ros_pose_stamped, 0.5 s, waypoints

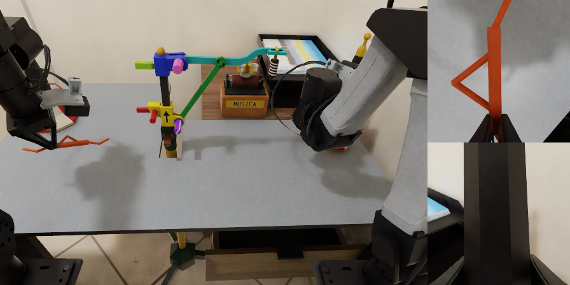R 406 -359 137, 67 -74 -4, -74 -68 1, 44. L 231 307 111, 9 -6 -99, -86 -51 -5, 8. Camera -166 -14 465, 75 -2 -66, -1 -100 3
right_pose: {position: {x: 0.4056, y: -0.3591, z: 0.1373}, orientation: {x: 0.661, y: -0.287, z: 0.633, w: 0.283}}
right_gripper: {position: 0.0439}
left_pose: {position: {x: 0.2313, y: 0.3074, z: 0.1106}, orientation: {x: 0.866, y: -0.497, z: 0.055, w: 0.004}}
left_gripper: {position: 0.0080}

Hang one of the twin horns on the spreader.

right_pose: {position: {x: 0.4288, y: -0.3473, z: 0.1798}, orientation: {x: 0.711, y: -0.214, z: 0.609, w: 0.280}}
right_gripper: {position: 0.0388}
left_pose: {position: {x: 0.2231, y: 0.2488, z: 0.1267}, orientation: {x: 0.783, y: -0.616, z: 0.052, w: -0.069}}
left_gripper: {position: 0.0000}
